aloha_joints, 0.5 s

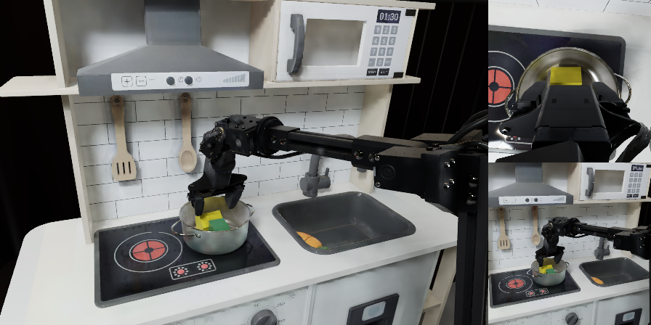R joints 18 12 -4 -9 61 19, 389 106 69, 39 0 -92, 3 -100 1, 48. Camera -100 287 356, 84 -40 -38, -42 -91 3
[0.322, 0.206, -0.079, -0.151, 1.062, 0.332, 0.94]

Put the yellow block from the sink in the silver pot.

[0.309, -0.171, 0.218, -0.128, 1.130, 0.304, 0.94]
